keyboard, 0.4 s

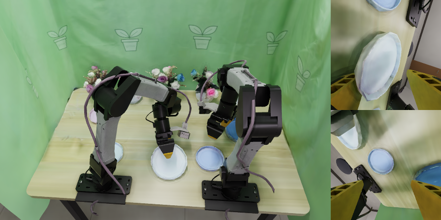R 192 707 569, -15 96 -24, 54 28 79, 94. L -7 774 519, 15 76 -63, 11 -65 -76, 79. Camera 823, -1 72 70, 100 2 0

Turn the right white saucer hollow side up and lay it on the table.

L> a3 f10 w12 i16 j3
